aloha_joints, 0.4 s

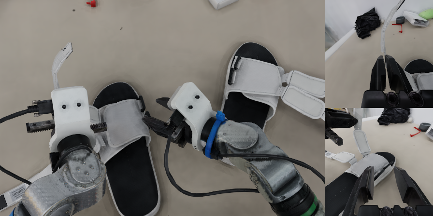R joints -42 -23 19 -6 29 46 23, 362 18 87, 56 75 -35, 80 -60 -2, 36. L joints -41 40 -23 -22 -66 47 70, 384 169 128, 92 29 -26, 23 -94 -25, 3. Camera 83 28 661, 45 -4 -89, -8 -100 0
[-0.718, 0.692, -0.406, -0.389, -1.145, 0.826, 1.229, 0.04, -0.736, -0.396, 0.328, -0.110, 0.499, 0.806, 0.399, 0.44]

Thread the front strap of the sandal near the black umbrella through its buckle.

[-0.854, 0.737, -0.568, -0.349, -1.108, 1.039, 1.241, 0.00, -0.736, -0.396, 0.328, -0.110, 0.499, 0.806, 0.399, 0.43]
